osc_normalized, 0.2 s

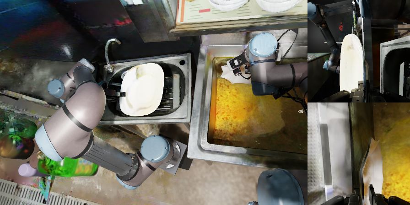R 513 88 199, 29 18 -94, -92 -21 -33, 19. L 162 547 252, 39 -92 -7, 0 8 -100, 6. Camera -1 3 1137, 18 39 -90, 42 -86 -29

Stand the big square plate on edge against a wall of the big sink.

[-0.162, 0.126, 0.133, 0.081, -0.019, 0.244, 0.52, 0.000, 0.000, 0.000, 0.000, 0.000, 0.000, 0.99]
